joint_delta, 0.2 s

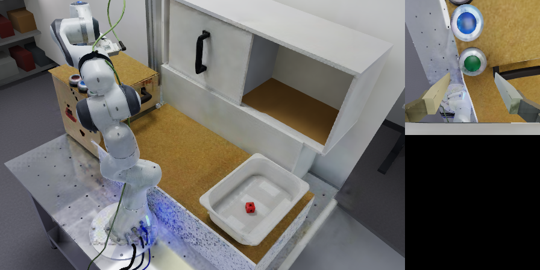R joints 31 -16 34 -98 9 85 30, 147 448 330, 0 1 -100, 99 -16 0, 73. Camera -550 -820 1177, 58 49 -65, 68 -73 6

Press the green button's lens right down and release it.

R499511502519497486503507
